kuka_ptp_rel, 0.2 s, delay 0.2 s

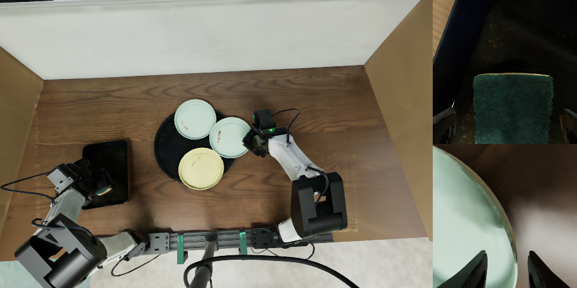R joints 8 100 61 -36 -9 47, 351 -175 61, 22 18 -96, -58 -77 -28, 32. L joints 41 87 37 -15 6 14, 245 446 36, 38 20 -90, 45 -89 -1, 78. Camera 79 -29 872, 33 -1 -94, -5 -100 -1

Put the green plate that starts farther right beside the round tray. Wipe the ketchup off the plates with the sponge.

R: PTP_REL {A1 -0.14, A2 -0.13, A3 -0.33, A4 0.07, A5 -0.03, A6 -0.12}
R: GRIP(31.1)
L: PTP_REL {A1 -0.10, A2 -0.05, A3 -0.18, A4 0.05, A5 -0.02, A6 -0.06}
